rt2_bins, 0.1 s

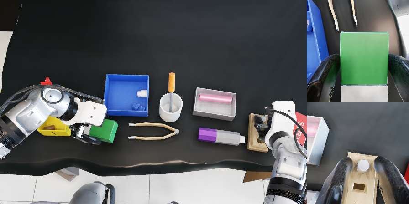R 391 -289 47, 71 15 -69, 21 -98 0, 24. L 257 118 65, 0 -54 -84, -100 1 0, 52. Camera 91 -61 740, 37 9 -92, 24 -97 0

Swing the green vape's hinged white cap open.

0 125 129 140 130 127 128 165 131 127 130 120 128 133 107
